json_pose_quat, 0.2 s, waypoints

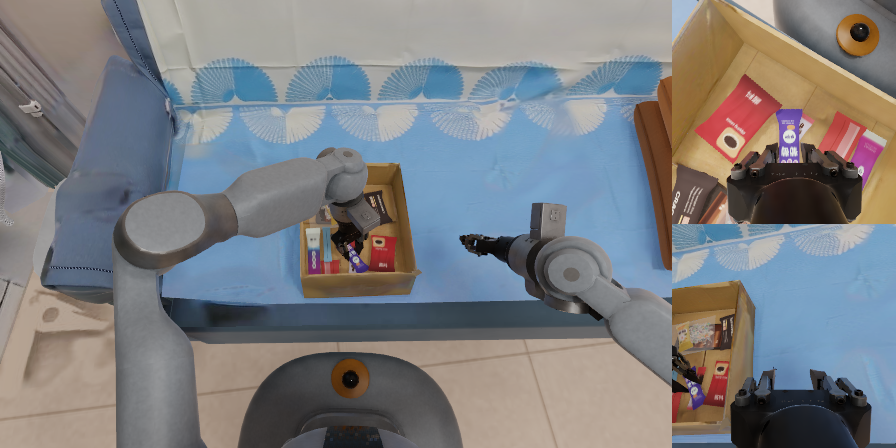R 463 -267 176, 49 18 -85, 0 -98 -21, 45. L 476 -12 36, -21 -8 -98, -56 83 6, 30. Camera 147 7 966, 41 2 -91, 1 -100 -2
{"right": {"position": [0.463, -0.267, 0.176], "rotation": [0.100, -0.962, 0.027, -0.254], "gripper": 0.045}, "left": {"position": [0.476, -0.012, 0.036], "rotation": [0.111, 0.295, -0.949, 0.005], "gripper": 0.030}}

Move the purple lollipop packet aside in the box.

{"right": {"rotation": [0.100, -0.962, 0.026, -0.254]}, "left": {"position": [0.476, -0.013, 0.048], "rotation": [0.111, 0.290, -0.951, 0.005], "gripper": 0.024}}
